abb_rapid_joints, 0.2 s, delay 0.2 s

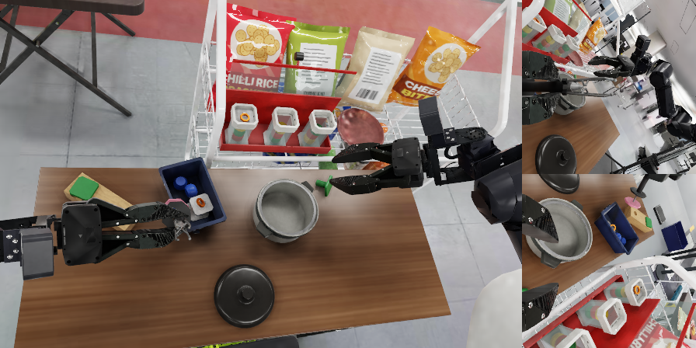R joints -15 -41 13 -113 -12 53 64, 453 -155 141, 22 73 -64, 90 -41 -16, 55. L joints -26 65 -60 -80 31 -57 -43, 353 155 178, 10 -98 -17, -86 0 -51, 14. Camera 157 204 747, 42 -29 -86, -15 -96 25
T_ROB_R: MoveAbsJ [-15.1,-41.2,12.6,-113.0,-12.3,53.1,63.8], vmax, fine, tool0;
T_ROB_R: g_MoveTo 55.3;
T_ROB_L: MoveAbsJ [-25.8,65.2,-59.7,-80.5,30.6,-56.6,-43.5], vmax, fine, tool0;
T_ROB_L: g_MoveTo 13.8;

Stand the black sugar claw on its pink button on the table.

T_ROB_R: MoveAbsJ [1.1,-41.5,1.7,-111.6,-11.9,38.0,58.3], vmax, fine, tool0;
T_ROB_R: g_MoveTo 55.9;
T_ROB_L: MoveAbsJ [-19.2,73.1,-64.2,-83.7,45.0,-53.8,-46.6], vmax, fine, tool0;
T_ROB_L: g_MoveTo 0.0;
